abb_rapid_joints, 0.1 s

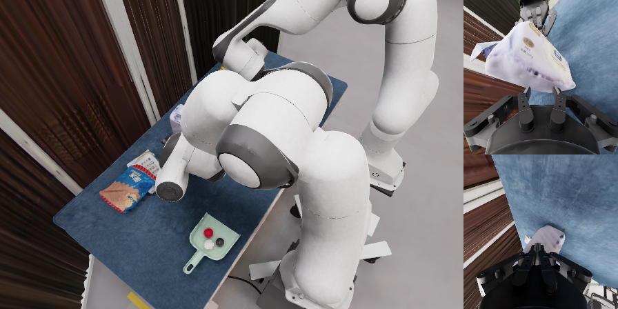R joints -8 26 25 -122 85 153 -38, 591 -10 112, 30 68 -66, -86 -11 -50, 1. L joints 5 18 -6 -135 -111 138 158, 572 145 104, 55 -64 -53, -74 -9 -66, 50. Camera 75 522 936, 32 -45 -83, -81 -58 0
T_ROB_R: MoveAbsJ [-7.8,25.8,25.0,-122.3,84.9,153.2,-37.8], vmax, fine, tool0;
T_ROB_R: g_MoveTo 1.3;
T_ROB_L: MoveAbsJ [5.5,18.4,-6.0,-134.5,-111.4,137.9,157.8], vmax, fine, tool0;
T_ROB_L: g_MoveTo 50.1;

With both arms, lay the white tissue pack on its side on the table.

T_ROB_R: MoveAbsJ [-7.3,26.0,25.4,-122.1,85.5,154.0,-37.8], vmax, fine, tool0;
T_ROB_R: g_MoveTo 0.4;
T_ROB_L: MoveAbsJ [4.9,18.5,-6.4,-134.4,-112.3,138.6,158.1], vmax, fine, tool0;
T_ROB_L: g_MoveTo 49.7;
